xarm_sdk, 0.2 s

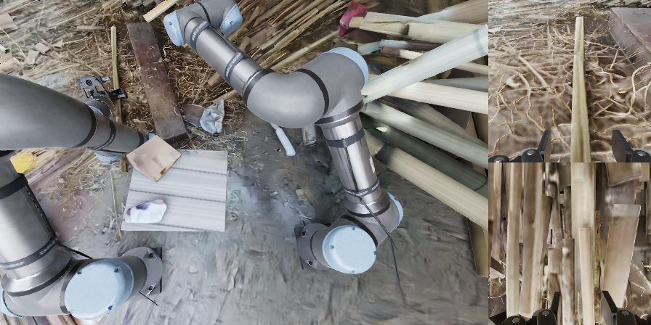R 910 19 181, 49 9 -87, -73 -50 -47, 42. L 703 425 48, 83 13 -54, 16 -99 0, 60. Camera 75 -1 765, 33 -11 -94, -13 -99 7
right.set_servo_cartesian([910.4, 18.8, 181.3, -151.7, -10.3, -61.0])
right.set_gripper_position(405)
left.set_servo_cartesian([703.4, 425.4, 48.5, 179.8, -57.0, 9.1])
left.set_gripper_position(579)

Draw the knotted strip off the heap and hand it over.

right.set_servo_cartesian([910.5, 18.8, 181.3, -151.6, -10.3, -61.0])
right.set_gripper_position(409)
left.set_servo_cartesian([687.7, 417.1, 77.7, 183.6, -54.5, -0.9])
left.set_gripper_position(578)
